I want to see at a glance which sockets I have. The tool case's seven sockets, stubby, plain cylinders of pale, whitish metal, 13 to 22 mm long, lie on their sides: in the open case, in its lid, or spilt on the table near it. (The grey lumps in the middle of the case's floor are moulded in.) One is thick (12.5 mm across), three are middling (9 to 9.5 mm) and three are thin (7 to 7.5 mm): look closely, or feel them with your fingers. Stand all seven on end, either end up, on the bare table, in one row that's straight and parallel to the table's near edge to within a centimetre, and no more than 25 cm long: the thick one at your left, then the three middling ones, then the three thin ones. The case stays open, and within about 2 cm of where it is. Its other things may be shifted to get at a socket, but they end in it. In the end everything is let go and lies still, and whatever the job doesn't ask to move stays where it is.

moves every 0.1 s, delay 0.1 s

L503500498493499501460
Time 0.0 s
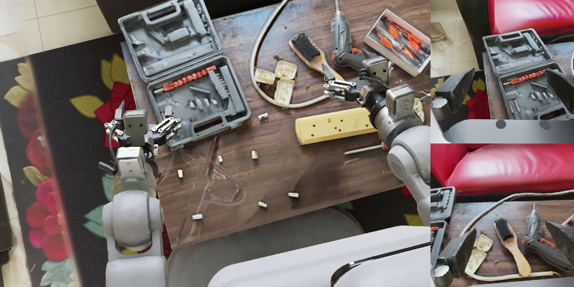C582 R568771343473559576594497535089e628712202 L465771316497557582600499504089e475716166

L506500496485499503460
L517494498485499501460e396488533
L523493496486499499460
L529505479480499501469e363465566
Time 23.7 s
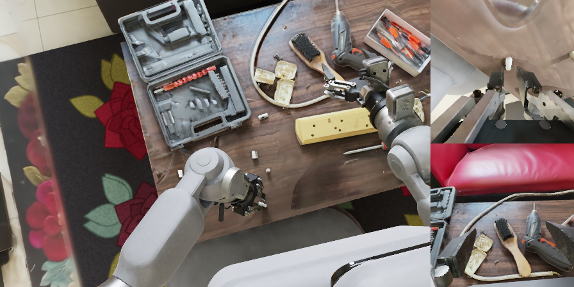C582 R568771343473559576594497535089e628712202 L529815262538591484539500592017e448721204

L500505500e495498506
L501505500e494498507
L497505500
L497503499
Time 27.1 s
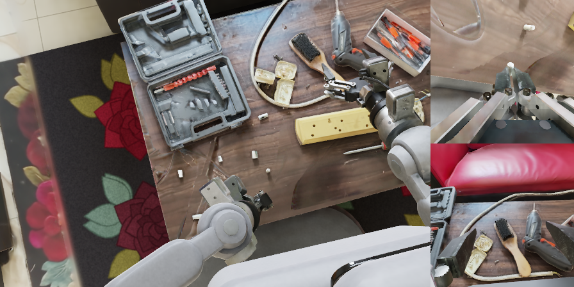C582 R568771343473559576594497535089e628712202 L528804265529593523579463550007e431710200

L502500500513513502495
L500500503513513502495e493493495
L499500504513513502495
L498501503513512503495
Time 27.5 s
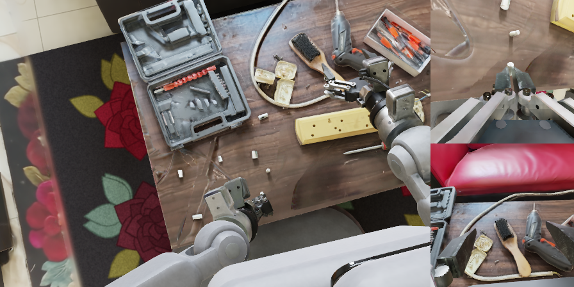C582 R568771343473559576594497535089e628712202 L528803268531588537587458526007e428707199

L498502503513512503495
L498502505513512502495
L496502507513512503495
L496502507513512503495
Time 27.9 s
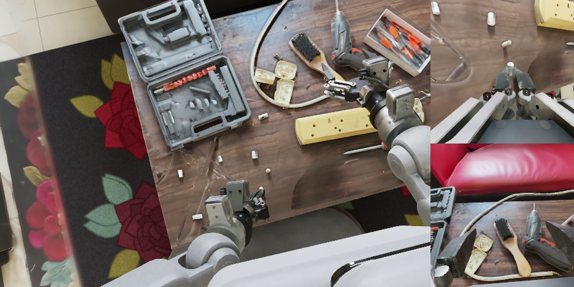C582 R568771343473559576594497535089e628712202 L528803271536579549591459499007e424704200

L497502507514512503495
L496503507514512503495
L497503506513512503495
L495503508513512503495
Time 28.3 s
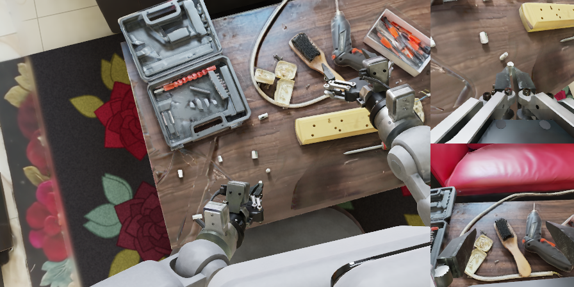C582 R568771343473559576594497535089e628712202 L527803274542571557591464477007e422703201

L495503507513512503495
L495503507514512503495e498498500
L496503506514512503495e499499500
L494504506513512503495
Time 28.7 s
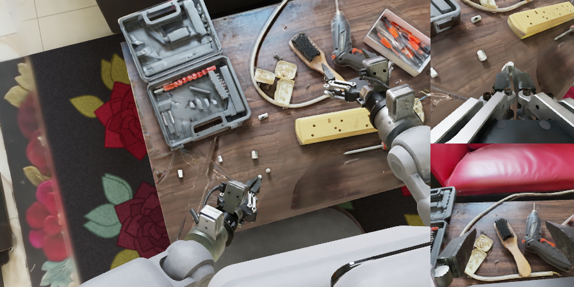C582 R568771343473559576594497535089e628712202 L527803278551560562585475455007e421702203

L495509506513512504495
L495515506514512504495
L498520503513511503495
L497521502511509503495
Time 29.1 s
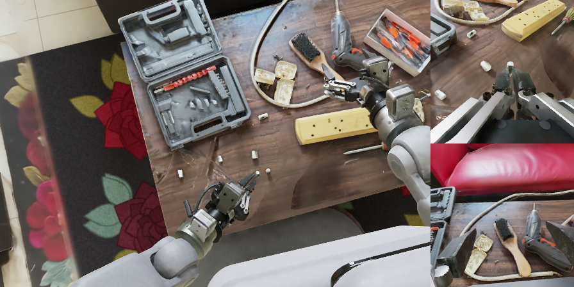C582 R568771343473559576594497535089e628712202 L526806280560549564577489437007e422703205

L497518501508507502495
L498515501507506502495
L499512501506506502495
L500509500504505501495
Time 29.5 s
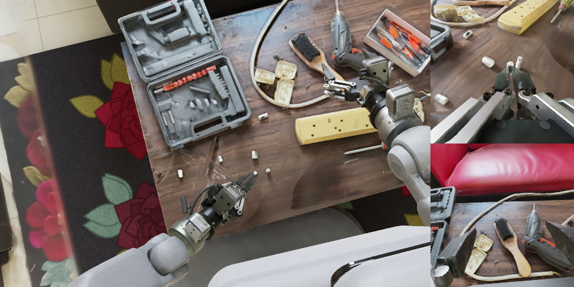C582 R568771343473559576594497535089e628712202 L525812281565543563570500428007e426707207

L500507500e507506497
L501507500e507506494
L501506501
L501505501
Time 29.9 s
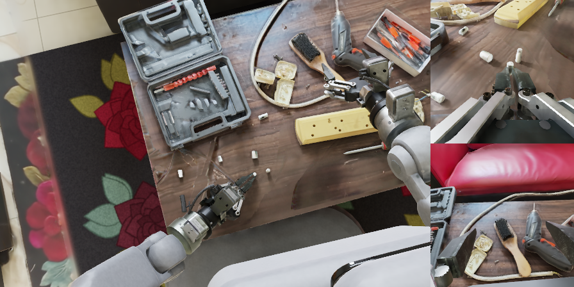C582 R568771343473559576594497535089e628712202 L525815281567542562567502426007e428708207

L501505501
L501503501
hold
hold
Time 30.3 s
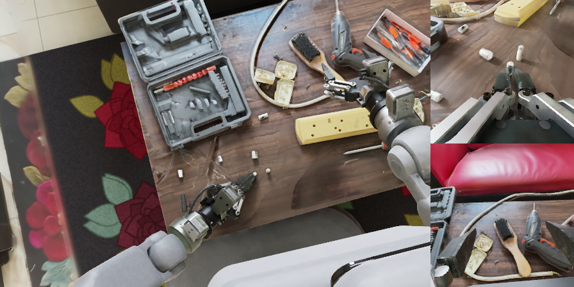C582 R568771343473559576594497535089e628712202 L525816281567541562567502426007e429710207

hold
L500501500500499500514
L500501499500499500512
L500500499500500500510
L501498501
